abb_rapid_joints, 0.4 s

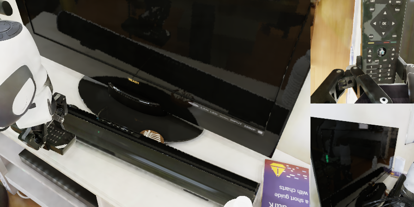R joints 25 32 -11 -164 -16 204 105, 302 104 71, 9 5 -99, 95 30 11, 55. Camera 91 -446 766, 49 47 -73, 70 -72 0
MoveAbsJ [25.3,32.4,-10.6,-163.9,-15.9,204.4,105.0], vmax, fine, tool0;
g_MoveTo 55.1;

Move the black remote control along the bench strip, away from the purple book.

MoveAbsJ [29.5,37.4,-9.8,-161.8,-12.1,205.5,106.8], vmax, fine, tool0;
g_MoveTo 14.6;
